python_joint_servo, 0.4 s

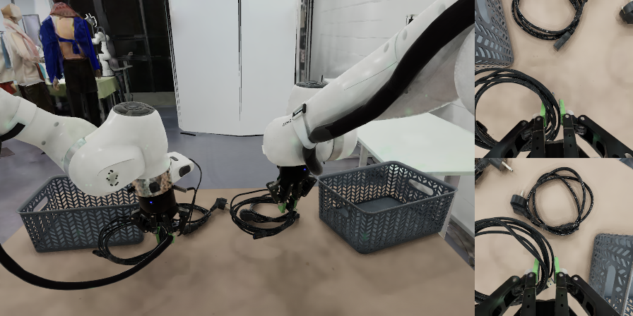R joints 15 10 4 -118 1 141 -3, 604 -203 99, 22 9 -97, 38 -93 0, 21. L joints -10 3 -24 -127 17 141 -45, 500 100 85, 24 0 -97, 1 -100 0, 21. Camera -131 -74 535, 93 0 -37, -1 -100 -3
right.servo_j([0.260, 0.170, 0.078, -2.060, 0.019, 2.466, -0.048])
right.gripper.move(0.021)
left.servo_j([-0.171, 0.050, -0.416, -2.223, 0.301, 2.462, -0.793])
left.gripper.move(0.021)

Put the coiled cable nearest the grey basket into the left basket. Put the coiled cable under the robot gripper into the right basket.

right.servo_j([0.208, 0.087, 0.007, -2.006, -0.002, 2.325, 0.055])
right.gripper.move(0.000)
left.servo_j([-0.171, -0.058, -0.418, -2.130, 0.194, 2.271, -0.716])
left.gripper.move(0.000)
